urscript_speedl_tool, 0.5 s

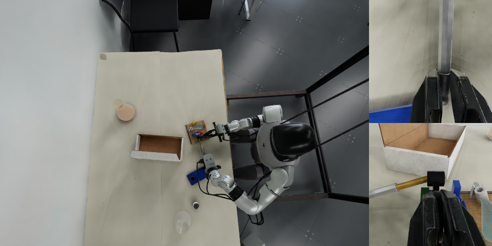R 111 1078 208, -95 12 -28, -28 0 96, 6. L 116 1120 77, -17 80 57, 95 -1 30, 10. Camera 1143, 0 97 25, 100 0 0

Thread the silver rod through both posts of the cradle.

speedl(in_tool([0.001, 0.000, 0.000, 0.00, 0.00, 0.00]), a=5) # right
rq_move(255) # right
speedl(in_tool([-0.024, -0.003, -0.058, 0.00, -0.11, -0.01]), a=5) # left
rq_move(255) # left
